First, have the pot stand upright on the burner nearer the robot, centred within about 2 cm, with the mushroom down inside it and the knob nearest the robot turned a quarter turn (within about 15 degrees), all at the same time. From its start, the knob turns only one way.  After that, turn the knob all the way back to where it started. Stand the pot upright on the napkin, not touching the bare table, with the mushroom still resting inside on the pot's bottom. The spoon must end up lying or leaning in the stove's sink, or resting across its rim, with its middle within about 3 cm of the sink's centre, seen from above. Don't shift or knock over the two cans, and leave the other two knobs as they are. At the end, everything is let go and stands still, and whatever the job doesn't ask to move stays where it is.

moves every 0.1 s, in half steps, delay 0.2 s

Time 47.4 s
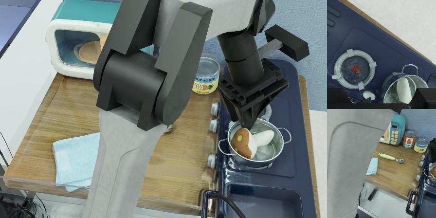C547 R542648374539592493537478410039

R504492495
R502490494
R501488498
R502488501
R501488503
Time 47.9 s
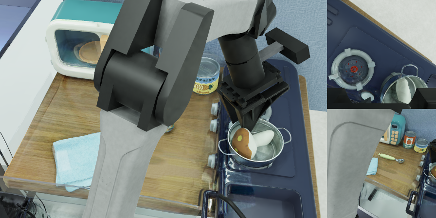C547 R542649374538592493537478410039

R502494501
hold
hold
hold
R500500500500500500462
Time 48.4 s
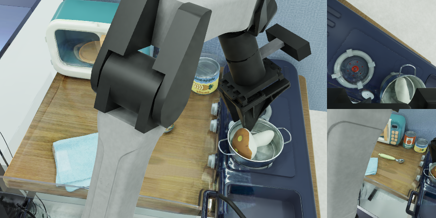C547 R543647374539592495537479410039

R500500500500500500462
R500500500500500500477
R500502500500500500495
hold
hold
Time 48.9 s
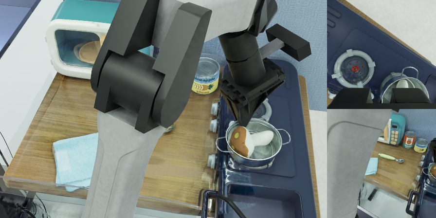C547 R543647374539592495538479410005

R501484503
R501468503
R491456508
R483448518
R457456519504500495496
R431464521506500496496
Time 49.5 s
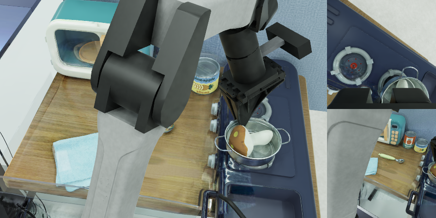C547 R542644372538592493538477410005

R440472520506500494496
R434486509502504494496
R428500501499506497496
R418506497497506497496
R411502501499506497496
